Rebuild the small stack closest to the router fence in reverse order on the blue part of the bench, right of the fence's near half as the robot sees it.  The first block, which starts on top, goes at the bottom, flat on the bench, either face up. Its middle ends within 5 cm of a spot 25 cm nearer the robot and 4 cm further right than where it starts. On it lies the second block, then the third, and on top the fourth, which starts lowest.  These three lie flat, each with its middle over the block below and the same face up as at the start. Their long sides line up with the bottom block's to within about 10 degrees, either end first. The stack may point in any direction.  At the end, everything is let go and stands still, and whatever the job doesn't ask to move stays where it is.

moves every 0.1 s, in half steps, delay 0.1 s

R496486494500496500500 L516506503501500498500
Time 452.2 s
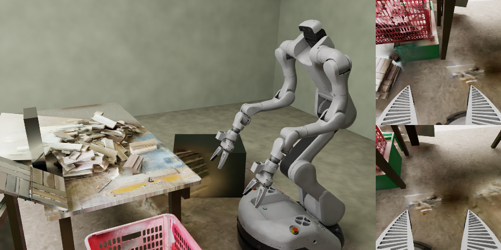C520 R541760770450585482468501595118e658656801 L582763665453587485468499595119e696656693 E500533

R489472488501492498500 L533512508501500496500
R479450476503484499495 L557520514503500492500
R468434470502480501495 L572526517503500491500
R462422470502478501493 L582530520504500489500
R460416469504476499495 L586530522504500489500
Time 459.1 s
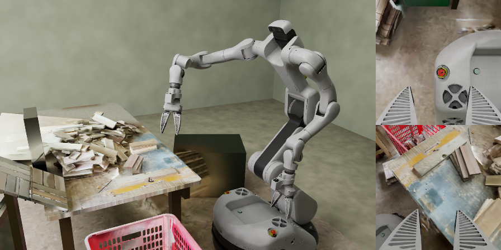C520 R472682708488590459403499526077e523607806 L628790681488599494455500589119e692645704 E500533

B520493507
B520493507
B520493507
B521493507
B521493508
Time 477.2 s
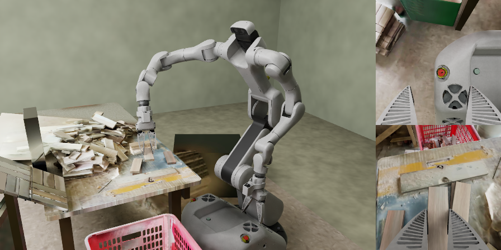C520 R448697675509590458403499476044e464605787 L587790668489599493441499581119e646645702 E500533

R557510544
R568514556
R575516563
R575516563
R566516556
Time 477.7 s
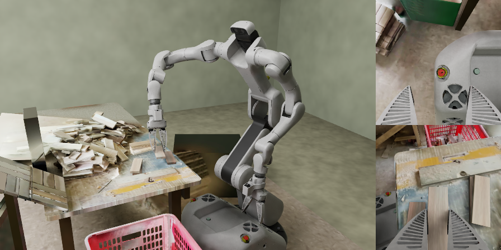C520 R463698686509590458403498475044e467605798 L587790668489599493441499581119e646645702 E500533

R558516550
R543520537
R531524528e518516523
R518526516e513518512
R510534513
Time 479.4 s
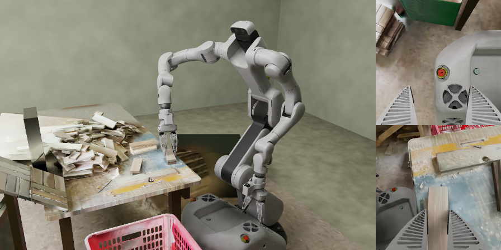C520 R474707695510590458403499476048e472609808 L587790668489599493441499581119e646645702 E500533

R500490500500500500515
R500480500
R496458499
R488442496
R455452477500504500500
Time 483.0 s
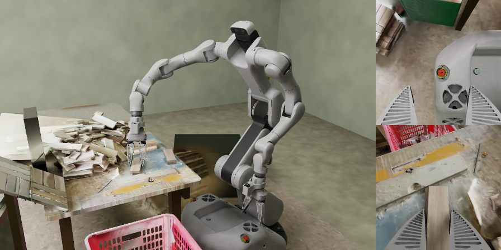C520 R433708664501591458400499497051e467613770 L587790668489599493441499581119e646645702 E500533

R500498497500500500492
R501498498500500500492
R500498500500500500495
R500480500500500500495
R500464500500500500506
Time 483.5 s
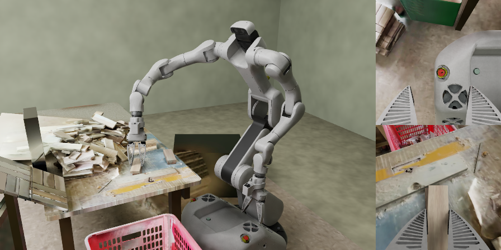C520 R433708664501591458400499497045e467613771 L587790668489599493441499581119e646645702 E500533

R511450508500498500500
R523446519500494500500
R540458537499482502500
R556472549499470502500
R550486547500474500500
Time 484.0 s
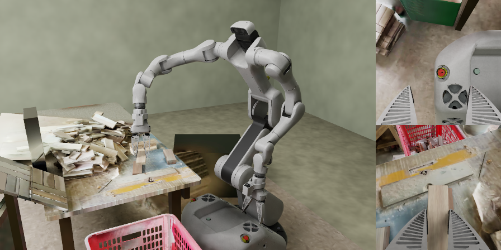C520 R441698669505590458401500487045e464608778 L587790668489599493441499581119e646645702 E500533

R535486533500482500500
R516492519499490502500
R501494506
R496498502
hold
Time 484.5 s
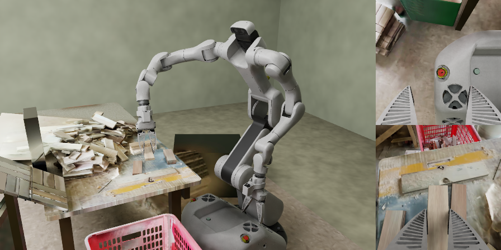C520 R448696675510590458403499476045e464606786 L587790668489599493441499581119e646645702 E500533

hold
R518500513
R534502528
R554506545
R566508556
R572510564
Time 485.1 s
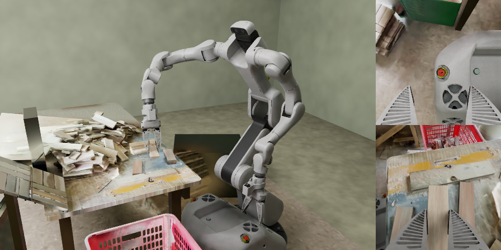C520 R456696680510590458403498475045e465606793 L587790668489599493441499581119e646645702 E500533

R571510565
R563512559
R555514553
R542518541
R530522530
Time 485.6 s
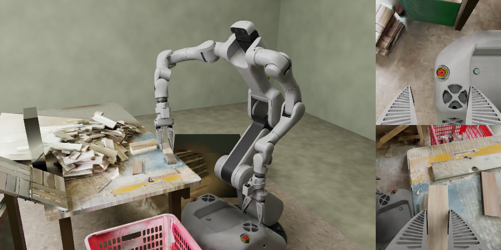C520 R471698693510590458403499475045e470605806 L587790668489599493441499581119e646645702 E500533

R516524515e511516508
R508528506e509520502
R506528505
R508522503
R506516502
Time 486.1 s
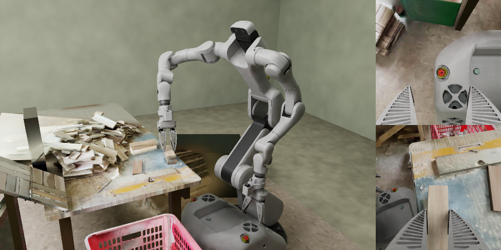C520 R474703696509590458403499475045e472608809 L587790668489599493441499581119e646645702 E500533

R503510502
R502506501
R502506501
R502504501
R500504500
R500504500
hold
R502500501500500500522
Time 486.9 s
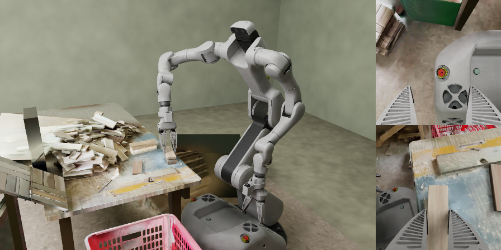C520 R474704696510590458403499475045e472608809 L587790668489599493441499581119e646645702 E500533

R500500500500500500522
R500490500500500500514
R500480500
R496458499
R489442494
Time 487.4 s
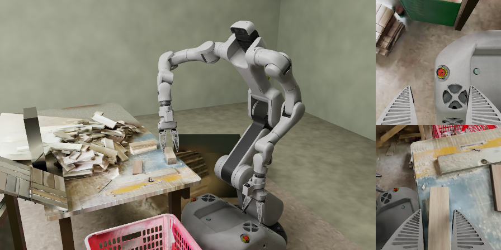C520 R475702696510590458403500475065e472608808 L587790668489599493441499581119e646645702 E500533

R456456475502504501500
R428478456502506501500
R408492439499506502500
R403500436499508502500
R402502430498508499500
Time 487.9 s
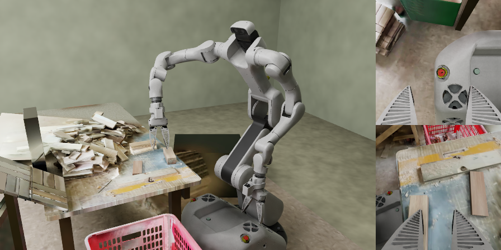C520 R460697688508591459402499480065e468607799 L587790668489599493441499581119e646645702 E500533

R404502429498506499500
R410498433499506502500
R419496438499506502500
R441496452e498508442
R459496465497502500500e502508457
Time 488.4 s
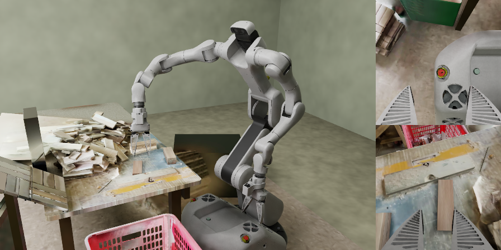C520 R437699673505591459401499485065e464608782 L587790668489599493441499581119e646645702 E500533

R486500482
R499500494
hold
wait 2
R504514488
R507530478
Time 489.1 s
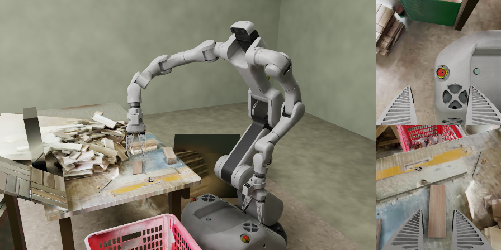C520 R433699669505590458401499486065e465609776 L587790668489599493441499581119e646645702 E500533

R509538474501502498500
R506538475
R504534481
R504532488
R501526496
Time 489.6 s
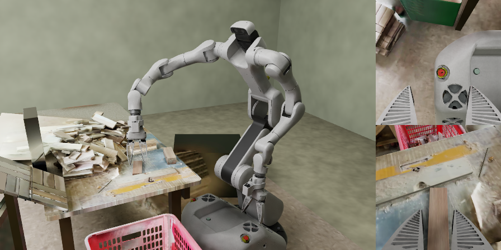C520 R434707664505591458401500487065e467613770 L587790668489599493441499581119e646645702 E500533

R501522498
R498514499
R497510500
R497506500499500502495
R500506500499500502495
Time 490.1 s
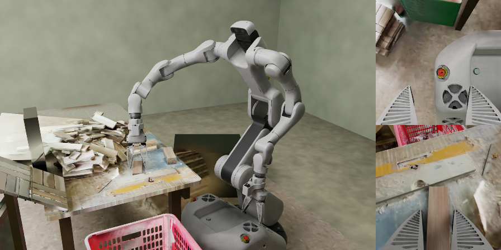C520 R435711664505591458401500487065e468615769 L587790668489599493441499581119e646645702 E500533

R499504502500500500492
R497500500500500500492
R498498499500500500492
R501498498500500500492
R500498500500500500492
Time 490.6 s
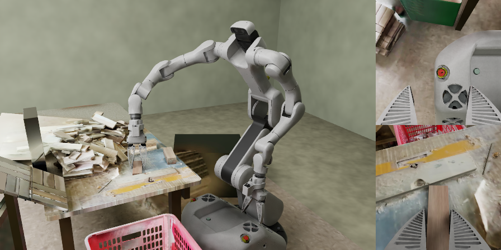C520 R435712664505591458401499487050e468615769 L587790668489599493441499581119e646645702 E500533

R500498500500500500492
R500498500500500500492
R500500500500500500495
R497482500500500500495
R497464500500500500506
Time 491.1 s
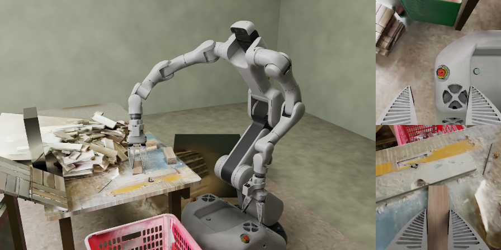C520 R435711664505591458401499487046e468615770 L587790668489599493441499581119e646645702 E500533

R508442506
R519426514
R537436535499492502500
R555450550499482502500
R550466547500484500500
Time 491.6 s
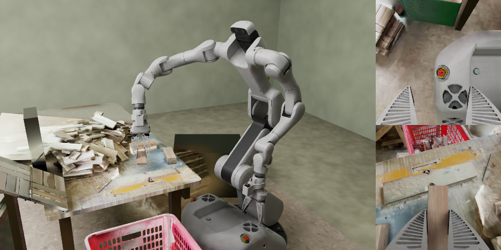C520 R442698668507590458402499482046e465610777 L587790668489599493441499581119e646645702 E500533

R537476537500490500500
R520488520
R504496508
hold
hold
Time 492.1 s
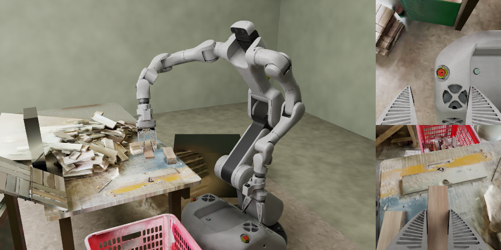C520 R448694675510590458403499475046e465607786 L587790668489599493441499581119e646645702 E500533

hold
R518498513
R535500526
R555506546
R566508559
R571510565
R571510565
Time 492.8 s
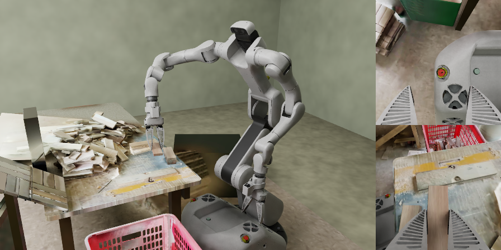C520 R460693683509590457403499475046e467608795 L587790668489599493441499581119e646645702 E500533

R563512559
R557514554
R541518538
R530522527
R516524512
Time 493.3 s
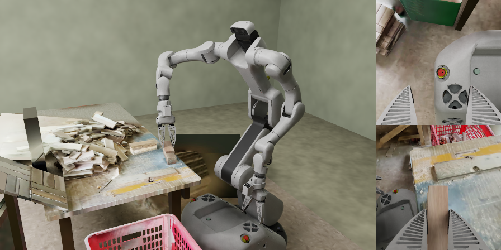C520 R473696694509590458403499476046e471607807 L587790668489599493441499581119e646645702 E500533

R508526506
R502524501
R500520500
R500514500
R500510500
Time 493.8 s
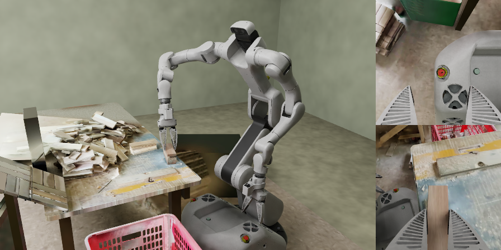C520 R474700696510590458403499476046e472609808 L587790668489599493441499581119e646645702 E500533

R501506498
R503504500
hold
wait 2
R500502500500500500522
R500500500500500500522
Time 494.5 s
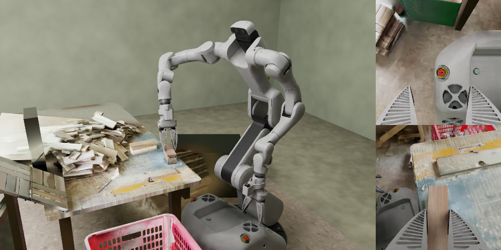C520 R474701696510590458403499476049e473609808 L587790668489599493441499581119e646645702 E500533

R500490500500500500514
R500482500
R496466505
R492452511
R491440523
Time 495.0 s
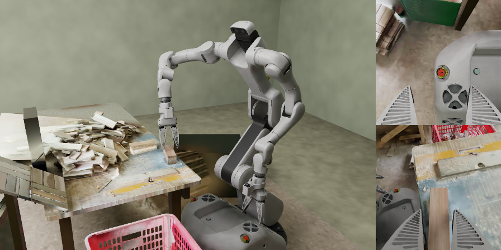C520 R475697696510590458403499476065e472607809 L587790668489599493441499581119e646645702 E500533

R489432529
R489442524
R490456520
R494476511
R495490504
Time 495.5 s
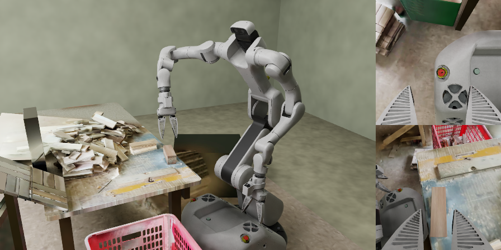C520 R473685701510590458403499476065e472600814 L587790668489599493441499581119e646645702 E500533

R500494500
R500494500
R500496500
R500496500
hold
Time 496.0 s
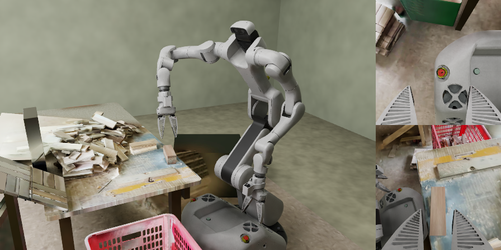C520 R473684702510590458403499476065e472600814 L587790668489599493441499581119e646645702 E500533

hold
hold
hold
hold
hold
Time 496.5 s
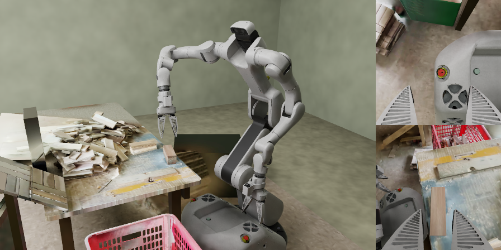C520 R473684702510590458403499476065e472600814 L587790668489599493441499581119e646645702 E500533

hold
hold
hold
hold
hold
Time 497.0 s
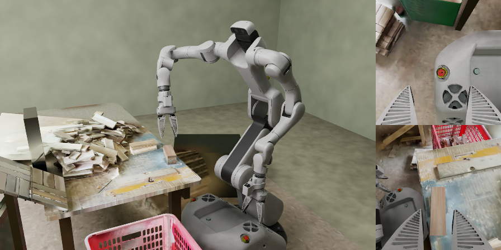C520 R473684702510590458403499476065e472600814 L587790668489599493441499581119e646645702 E500533

done
